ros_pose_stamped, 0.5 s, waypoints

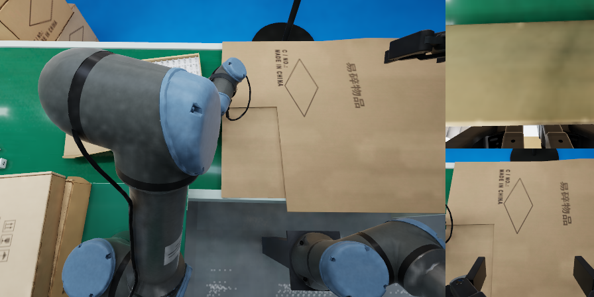R 374 -337 435, 48 0 -88, 2 -100 1, 87. L 508 150 -41, -8 60 -79, -99 -12 1, 14. Camera 80 -3 768, 33 1 -94, 1 -100 0
right_pose: {position: {x: 0.3740, y: -0.3373, z: 0.4350}, orientation: {x: 0.969, y: 0.009, z: 0.248, w: 0.001}}
right_gripper: {position: 0.0875}
left_pose: {position: {x: 0.5079, y: 0.1504, z: -0.0411}, orientation: {x: -0.708, y: 0.629, z: 0.242, w: 0.210}}
left_gripper: {position: 0.0138}

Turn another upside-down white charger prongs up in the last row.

right_pose: {position: {x: 0.3740, y: -0.3374, z: 0.4350}, orientation: {x: 0.969, y: 0.009, z: 0.248, w: 0.001}}
left_pose: {position: {x: 0.5132, y: 0.1717, z: 0.0030}, orientation: {x: -0.749, y: 0.658, z: 0.053, w: 0.046}}
left_gripper: {position: 0.0003}
